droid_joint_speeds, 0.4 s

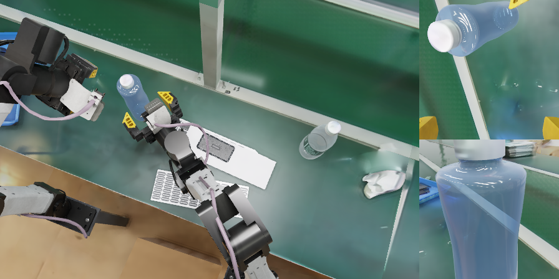R joints 53 120 59 57 -4 0, 329 155 153, 54 84 -6, 84 -54 -1, 93. L joints -7 81 101 -87 4 97, 279 256 299, 36 -11 -93, -90 22 -38, 65. Camera 74 -122 1031, 25 9 -96, 35 -94 0

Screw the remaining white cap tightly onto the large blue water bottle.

[-0.01, -0.17, -0.08, -0.09, -0.01, 0.00, 0.00, 0.00, 0.00, 0.00, 0.00, 0.00, 0.00, 0.31]
